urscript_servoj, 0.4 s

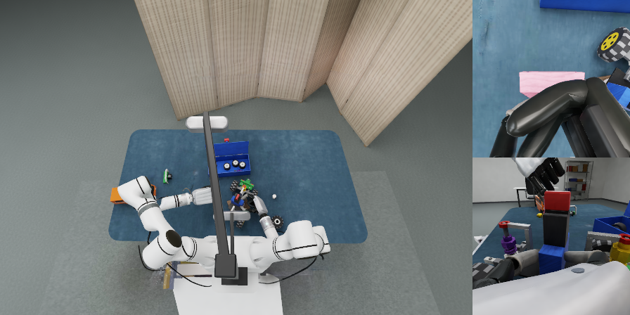R joints 8 -119 0 -75 -87 72 14, 271 -37 84, 20 97 -13, 98 -20 0, 31, tips -2 93 127, -16 120 152, -14 79 81, -30 80 71, -46 83 61. L joints -59 -80 33 -85 103 79 44, 300 142 118, 22 -14 -97, 6 -99 15, 13, tips -2 94 117, 21 110 144, 18 80 81, 34 81 71, 54 79 71. Camera -100 -13 1288, 48 0 -88, -2 -100 -1
servoj([0.1360, -2.0834, -0.0045, -1.3144, -1.5145, 1.2556, 0.2395]) # right
rq_move(174) # right
set_thumb([-0.002, 0.093, 0.127]) # right
set_index([-0.016, 0.120, 0.152]) # right
set_middle([-0.014, 0.079, 0.081]) # right
set_ring([-0.030, 0.080, 0.071]) # right
set_little([-0.046, 0.083, 0.061]) # right
servoj([-1.0347, -1.3891, 0.5693, -1.4792, 1.8011, 1.3806, 0.7722]) # left
rq_move(221) # left
set_thumb([-0.002, 0.094, 0.117]) # left
set_index([0.021, 0.110, 0.144]) # left
set_middle([0.018, 0.080, 0.081]) # left
set_ring([0.034, 0.081, 0.071]) # left
set_little([0.054, 0.079, 0.071]) # left

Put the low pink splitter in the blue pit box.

servoj([0.1340, -2.0832, -0.0018, -1.3139, -1.5088, 1.2540, 0.2320]) # right
rq_move(255) # right
set_thumb([-0.002, 0.092, 0.127]) # right
set_index([-0.016, 0.120, 0.151]) # right
servoj([-1.0965, -1.3940, 0.4972, -1.3918, 1.7160, 1.2850, 0.5882]) # left
rq_move(255) # left
set_ring([0.033, 0.081, 0.071]) # left
